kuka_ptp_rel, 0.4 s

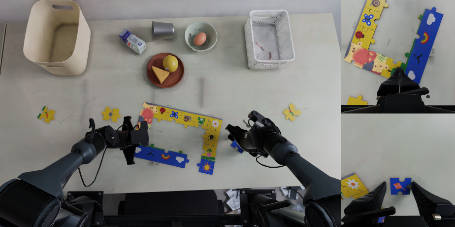R joints 12 96 -34 0 34 50, 219 -257 13, 1 0 -100, -62 -79 0, 63. L joints -25 103 -38 -44 27 98, 229 119 15, 5 -35 -94, -100 -10 -1, 0. Camera 156 7 834, 21 -1 -98, -1 -100 0

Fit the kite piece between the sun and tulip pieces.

R: PTP_REL {A1 0.38, A2 0.21, A3 -0.25, A4 -0.38, A5 0.04, A6 0.74}
R: GRIP(53.8)
L: PTP_REL {A1 -0.12, A2 -0.03, A3 0.04, A4 -0.04, A5 -0.05, A6 -0.08}
